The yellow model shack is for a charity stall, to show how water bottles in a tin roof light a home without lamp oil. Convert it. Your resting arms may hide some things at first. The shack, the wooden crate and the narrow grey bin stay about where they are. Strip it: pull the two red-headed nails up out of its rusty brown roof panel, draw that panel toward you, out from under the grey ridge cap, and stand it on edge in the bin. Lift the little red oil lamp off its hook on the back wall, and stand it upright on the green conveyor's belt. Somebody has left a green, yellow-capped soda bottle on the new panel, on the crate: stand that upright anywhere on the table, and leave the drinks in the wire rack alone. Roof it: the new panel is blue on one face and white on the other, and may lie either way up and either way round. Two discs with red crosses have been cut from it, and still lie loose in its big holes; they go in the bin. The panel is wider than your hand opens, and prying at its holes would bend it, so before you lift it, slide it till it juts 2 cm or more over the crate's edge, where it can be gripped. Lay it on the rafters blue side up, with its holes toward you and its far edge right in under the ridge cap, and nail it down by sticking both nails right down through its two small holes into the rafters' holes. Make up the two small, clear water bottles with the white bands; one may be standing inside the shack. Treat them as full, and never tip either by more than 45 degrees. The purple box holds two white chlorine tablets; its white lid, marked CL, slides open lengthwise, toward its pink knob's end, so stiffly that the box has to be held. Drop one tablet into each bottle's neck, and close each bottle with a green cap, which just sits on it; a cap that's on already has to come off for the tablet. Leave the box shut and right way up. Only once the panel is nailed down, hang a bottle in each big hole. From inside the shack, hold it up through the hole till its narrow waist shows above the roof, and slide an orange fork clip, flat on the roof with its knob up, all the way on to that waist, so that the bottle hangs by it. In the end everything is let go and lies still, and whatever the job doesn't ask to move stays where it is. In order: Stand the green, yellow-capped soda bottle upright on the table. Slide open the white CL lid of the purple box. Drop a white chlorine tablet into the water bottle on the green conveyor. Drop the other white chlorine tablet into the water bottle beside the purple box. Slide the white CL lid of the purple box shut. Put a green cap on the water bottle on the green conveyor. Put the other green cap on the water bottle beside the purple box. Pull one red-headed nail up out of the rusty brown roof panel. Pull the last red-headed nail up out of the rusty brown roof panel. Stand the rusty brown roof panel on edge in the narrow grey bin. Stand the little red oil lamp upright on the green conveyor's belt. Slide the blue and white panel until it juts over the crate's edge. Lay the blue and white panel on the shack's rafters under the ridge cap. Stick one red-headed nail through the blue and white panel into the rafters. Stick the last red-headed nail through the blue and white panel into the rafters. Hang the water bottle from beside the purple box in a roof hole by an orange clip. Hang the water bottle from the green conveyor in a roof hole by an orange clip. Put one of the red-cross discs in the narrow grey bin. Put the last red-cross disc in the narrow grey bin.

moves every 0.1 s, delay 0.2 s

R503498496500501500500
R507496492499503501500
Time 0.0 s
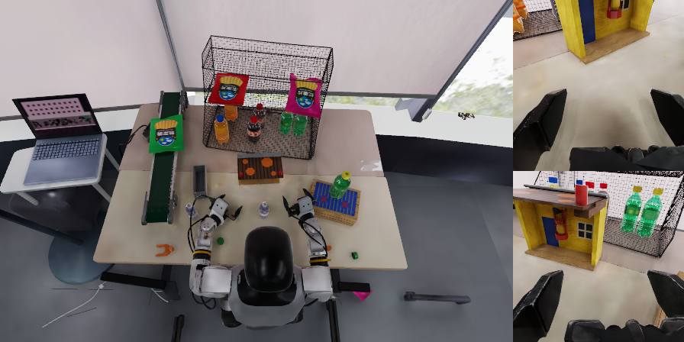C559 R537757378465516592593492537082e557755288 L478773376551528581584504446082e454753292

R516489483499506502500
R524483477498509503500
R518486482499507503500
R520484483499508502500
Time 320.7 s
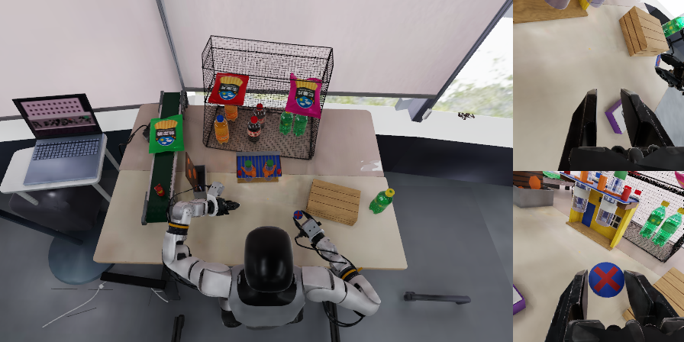C559 R538756355445520581575468558034e584733277 L486750361578554533563439452021e437730309

R463488493514478497490 L534501488497518490500
R468488493512482498490 L529501490497515491500
R474488494510485499490 L523502492498512493500
R481487496509489500490 L519500494499510494500
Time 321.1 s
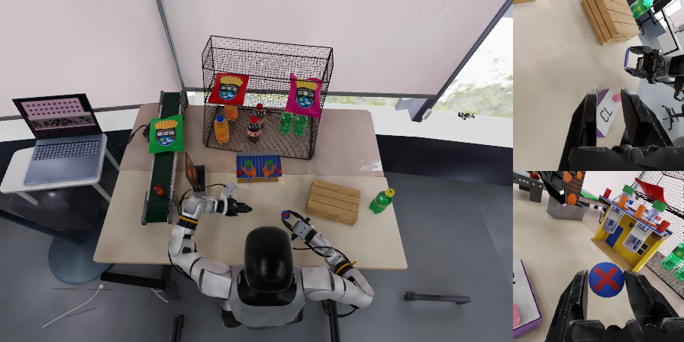C559 R526756354428514568558457569034e582737283 L498750357589544512543431441021e441731314

R486487496508491501490 L516500496499508495500
R489487497507493502490 L514499497499507496500
R490486497506494502490 L511500498499506497500
R491485498506495502490 L510499498499505497500
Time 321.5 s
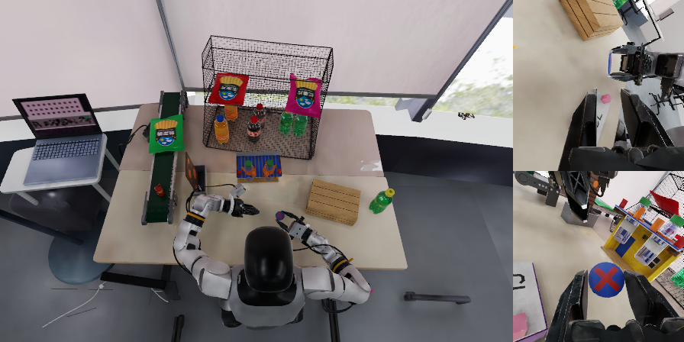C559 R522756353423513562550452572034e581739285 L505750354592539500530428438021e444731317

R491485498506495502490 L508499499500503497500
R492485498506495502490 L508498499500503497500
R493486498505496502490 L509498499500504497500
R494486498505496502490 L509499499500504497500
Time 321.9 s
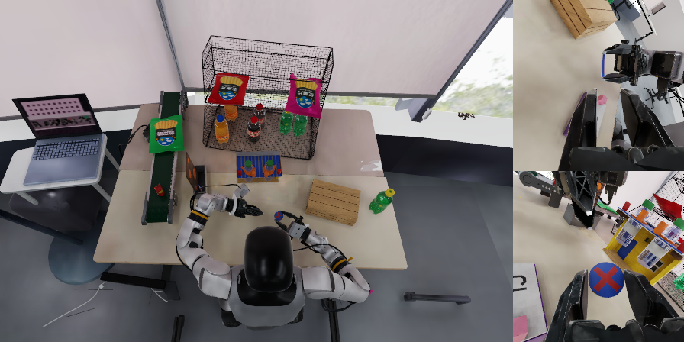C559 R521756353421513560548451573034e581739286 L508750353593536495525426437021e446731319

R494485498505496503490 L506499500500502498500
R495487498505497502490 L503498501
R498492499503498501490 L502497501
R499495500 L502497502
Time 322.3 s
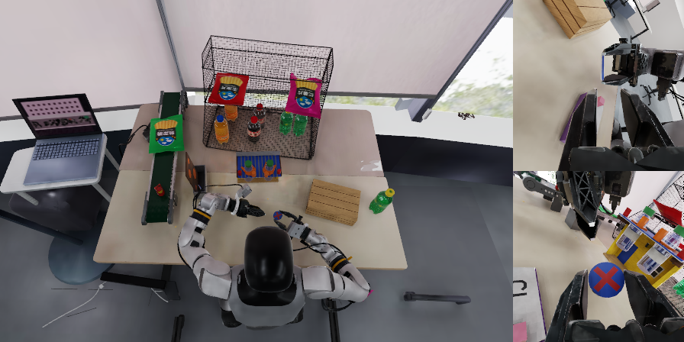C559 R519754352420511559547450573034e581739287 L509750352593535491522426436021e447731320

R500497501e498503498 L502497502
L502498501
L502499500
R501502500
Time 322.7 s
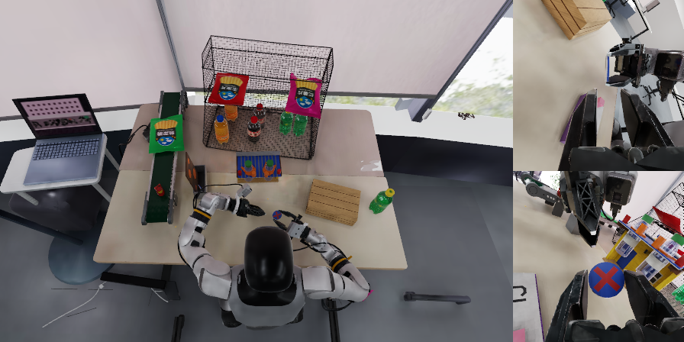C559 R519752352419509558546449573034e581739287 L510750353594534492521426436021e447731320

hold
hold
hold
hold
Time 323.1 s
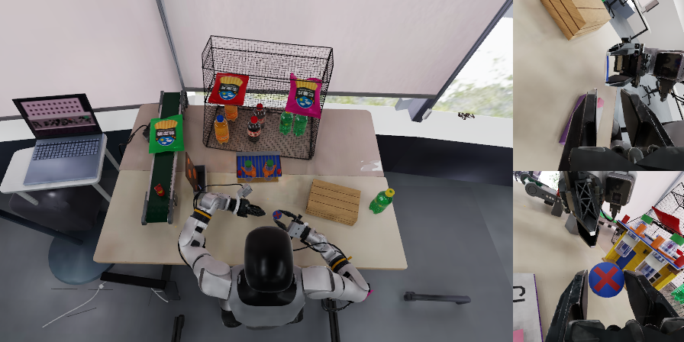C559 R519752352419509558546449572034e580740286 L510750353594534491521426436021e448731320

hold
L502500500
L504500500
L509502500
L512503499
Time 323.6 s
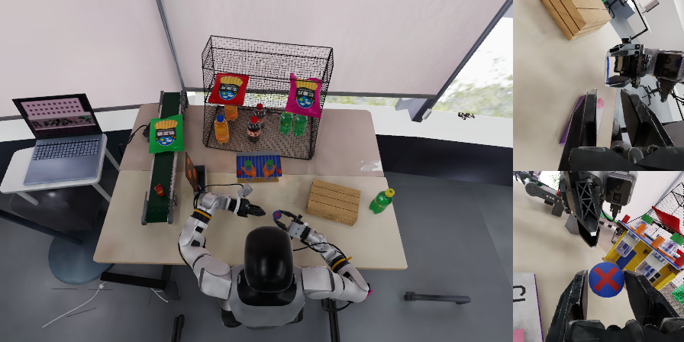C559 R519752352419509558546449573034e580740286 L510750353594534491521426436021e448731320

L514504499499500499500
L514504499
L511504499
L509504499
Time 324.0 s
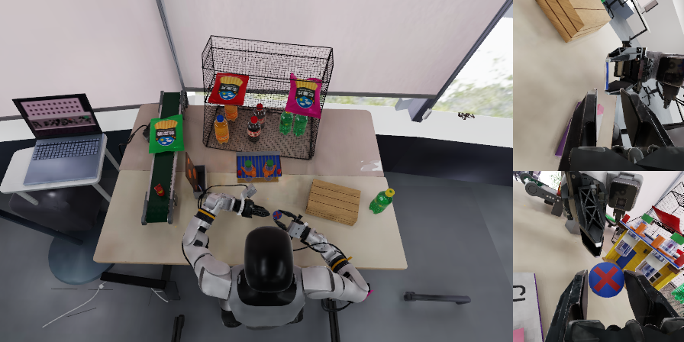C559 R519753352419509558546449573034e580740286 L515751353594533491520426436021e450733321

L508504499
L508504498500501499500
L507504498
L507504499
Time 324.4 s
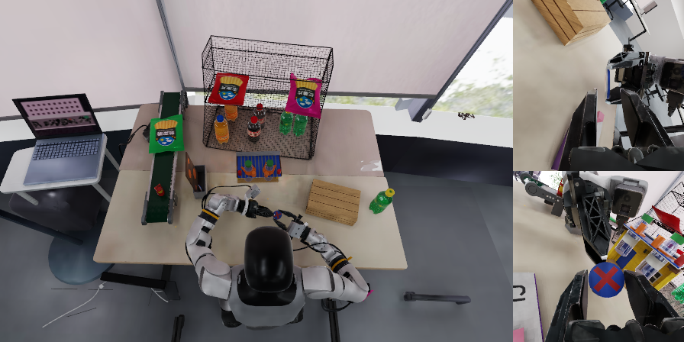C559 R519753352419509558546449573034e580740286 L518752353594532491520425437021e453734322

L506504499
L503504499
L501503499
L500502499
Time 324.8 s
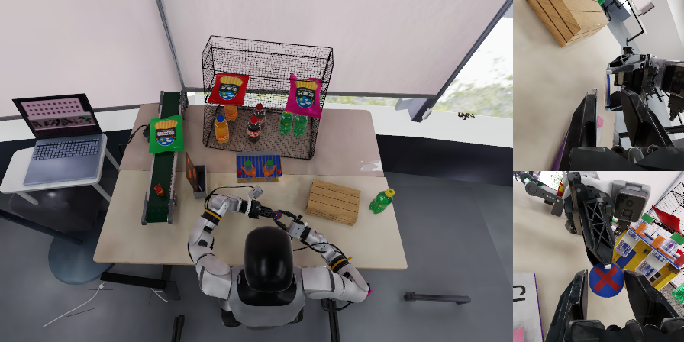C559 R519753352419509558546449573034e580740286 L521752352595531491519425437021e454735322

L500502499
L500502499500500501478
L500502499500500501478
L500502499500500501490
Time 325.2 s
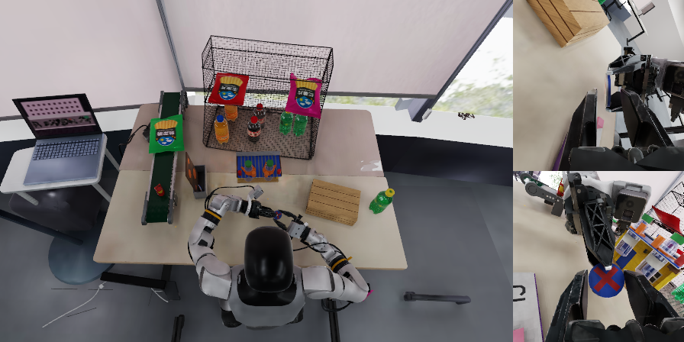C559 R519753352419509558546449573034e580740286 L521753353595531491519425437015e454735322

hold
hold
hold
hold
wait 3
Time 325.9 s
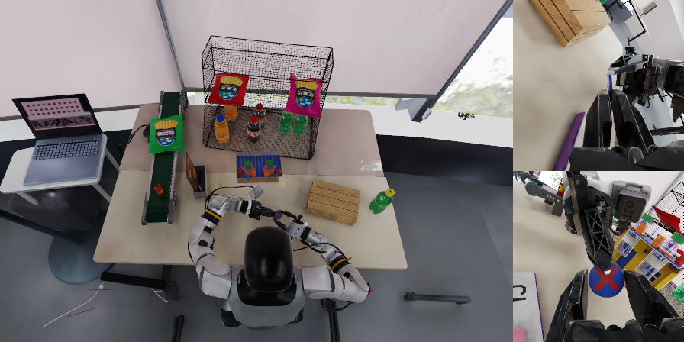C559 R519753352419509558546449573034e580740286 L521753353594532492520426436003e454735322

R500499500500500500514
R500499500500500500512
R500499500500500501510
hold
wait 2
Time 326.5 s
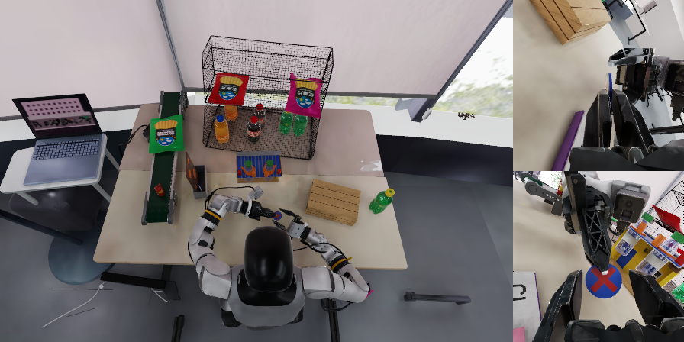C559 R519753352419509558546449573045e580740286 L521753352594533491520425437003e454735322

hold
hold
hold
hold
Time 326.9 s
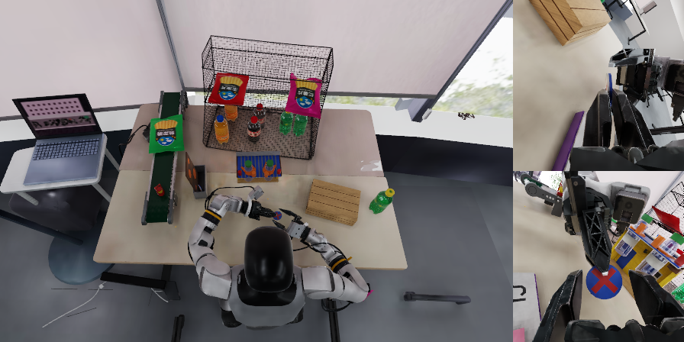C559 R519753352419509558546449573045e580740286 L521753352594532491520425437003e454735322

R502500499 L496499502500498501497
R503500497 L492498505500496502497
R508500494 L481496510501491504497
R512500491 L473494514501487506497
R516498488 L466492517501483507497
R517497486 L466491517501483508497
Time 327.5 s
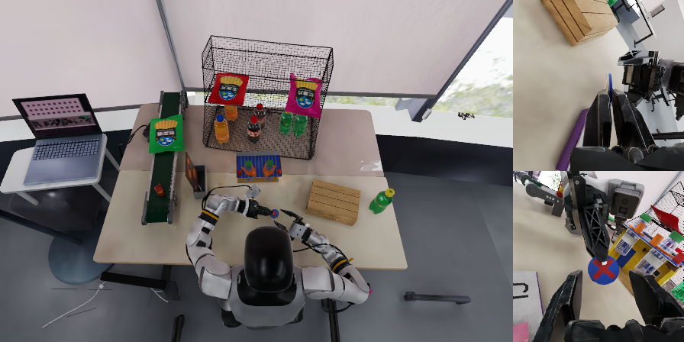C559 R521753351419509558547450573045e581739285 L516753355593537498528427437003e452735321

R512496491 L476491511501488505497
R513496488 L475492512501488505497
R516496484 L470493515501485506497
R513497486 L476495512501488505497
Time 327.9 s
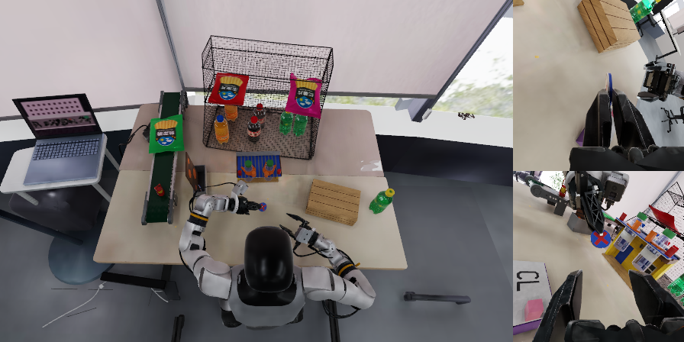C559 R526752347419509558547450573045e583735281 L506752360588545516545431443003e447734317

R514494484 L475494512501488506497
R517494478 L470494514501486507497e486490494
R514496482 L475495510500489505497e487490494
R513493484 L475494511501488505497
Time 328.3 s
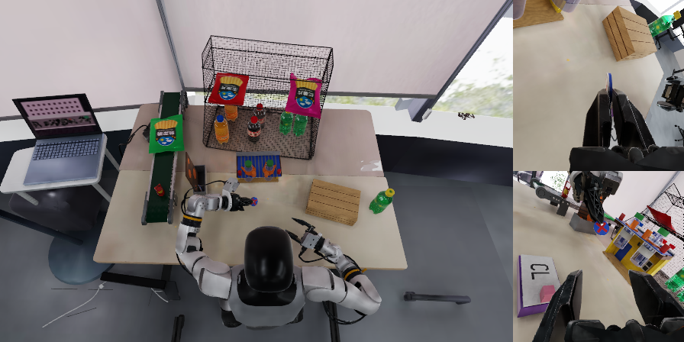C559 R531751341419509558547450573045e585731276 L497750365580552530559437450003e444733316

R515495483 L472496514501485506497
R513497485 L475495513501487505497
R509496491 L474493514501486505497
R507498493 L468494516501484507497
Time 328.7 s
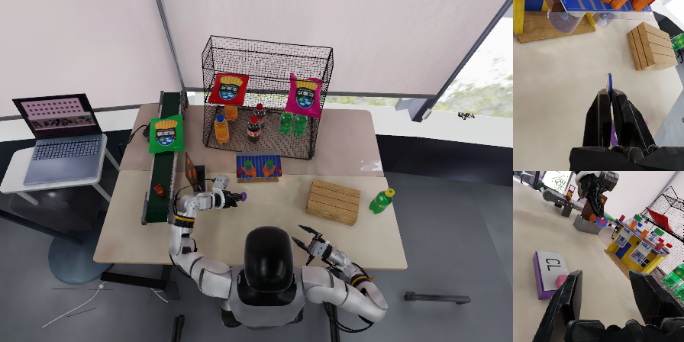C559 R536750334419509558547450573045e586726271 L487749370570557543572443460003e440730314

R506500494 L473494513501487505497
R503501497 L473494513501487506497
R502502499 L470495514502484507497
R502502499 L468496514502480509497
